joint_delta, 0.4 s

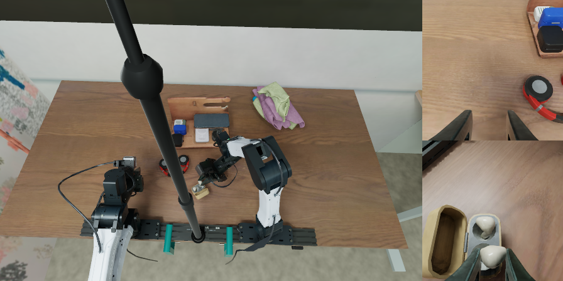R joints 28 111 56 -41 -53 -97, 194 -2 52, -41 69 -60, 86 51 -1, 18. L joints 0 10 18 -42 0 -1, 193 252 145, 83 1 -56, 1 -100 0, 26. Camera -152 -36 1001, 49 0 -87, 3 -100 1

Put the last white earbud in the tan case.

R501509496504509503496 L500500500500500500499
